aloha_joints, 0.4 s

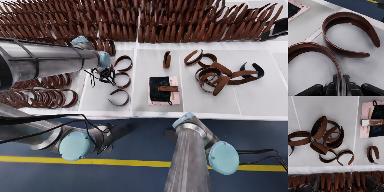R joints 45 -126 110 -95 -71 -41, 374 -368 431, 48 -1 -88, 1 100 0, 87. L joints 84 -71 120 -115 -115 -40, 388 281 26, -41 -38 -83, -65 76 -3, 15. Camera 107 6 644, 29 5 -95, 7 -100 -3
[1.469, -1.238, 2.093, -2.002, -2.006, -0.703, 0.17, 0.777, -2.207, 1.928, -1.663, -1.235, -0.720, 1.00]

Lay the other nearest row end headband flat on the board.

[1.462, -1.328, 2.061, -1.915, -1.901, -0.772, 0.39, 0.777, -2.207, 1.928, -1.663, -1.235, -0.720, 1.00]
